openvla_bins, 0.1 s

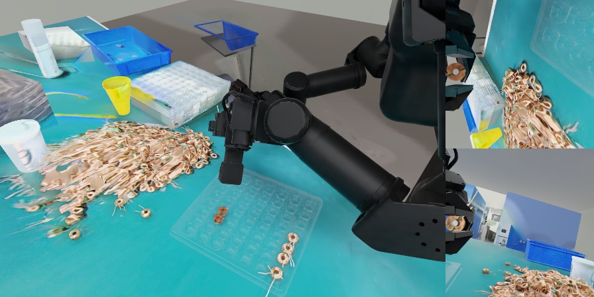R -1 -74 783, -76 32 -56, -23 68 70, 20. L 0 -53 763, -21 -3 98, -97 -12 -21, 37. Camera 590, 0 -78 -63

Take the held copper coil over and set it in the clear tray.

128 128 128 128 128 128 18 128 128 128 128 128 128 20
